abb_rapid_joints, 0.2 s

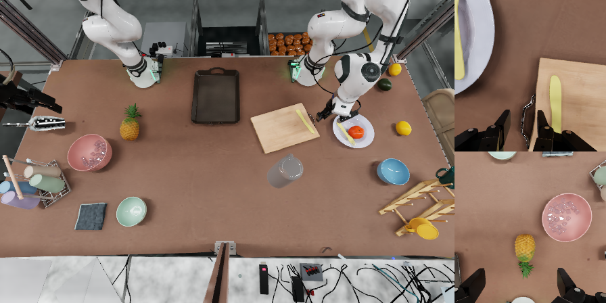R joints 5 -1 -9 -91 0 84 -5, 520 -556 455, -11 0 -99, 4 -100 0, 89. L joints 4 -11 -5 -165 -2 152 -23, 339 526 81, -4 0 -100, 41 -91 -1, 37. Camera 824 28 930, -33 -2 -94, 0 100 -2
T_ROB_R: MoveAbsJ [4.9,-0.8,-8.8,-91.0,0.3,84.0,-5.1], vmax, fine, tool0;
T_ROB_R: g_MoveTo 88.9;
T_ROB_L: MoveAbsJ [3.7,-11.4,-4.7,-165.1,-2.1,151.9,-23.4], vmax, fine, tool0;
T_ROB_L: g_MoveTo 36.8;

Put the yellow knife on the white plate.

T_ROB_R: g_MoveTo 89.6;
T_ROB_L: MoveAbsJ [-1.8,-15.0,-10.8,-170.8,-5.8,155.9,-32.9], vmax, fine, tool0;
T_ROB_L: g_MoveTo 36.5;
